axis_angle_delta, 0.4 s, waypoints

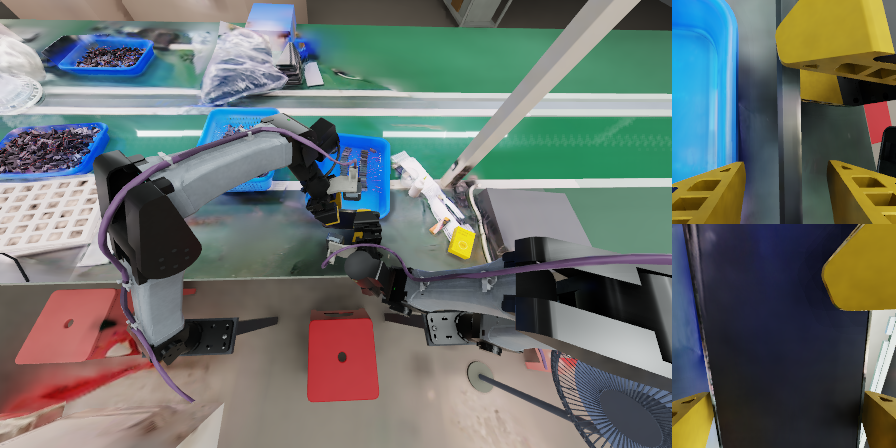R 269 -84 86, 97 7 -23, 23 2 97, 81. L 292 -21 104, -30 -48 -82, -95 16 25, 45. Camera 52 -2 560, 41 -3 -91, -3 -100 2

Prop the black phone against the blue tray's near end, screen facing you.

right position: -0.1 0.1 -0.1; gripper: 6.5
left position: 0.1 0.0 1.3; rotation: -0.30 -0.90 0.31 1.8; gripper: 0.0
